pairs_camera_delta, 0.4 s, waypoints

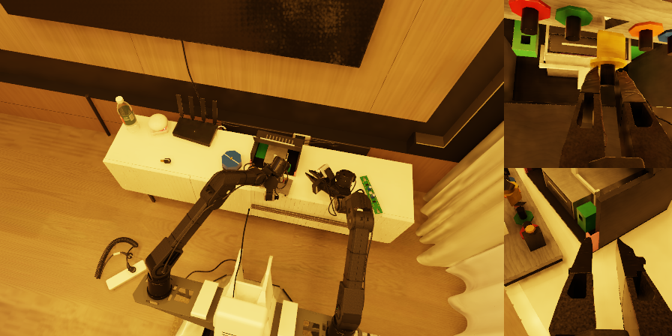R 249 26 1401, -61 -47 64, 77 -54 34, 15. L 81 20 1432, 6 -19 98, -100 -7 4, 9. Camera 1320, 1 -51 -86

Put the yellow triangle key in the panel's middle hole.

R: position x=+0 y=+1 z=+1 rotation rx=+0.2 ry=-0.1 rz=-0.1 grip=-1 | L: position x=-4 y=+0 z=+7 rotation rx=-0.5 ry=+1.2 rz=+2.2 grip=-9
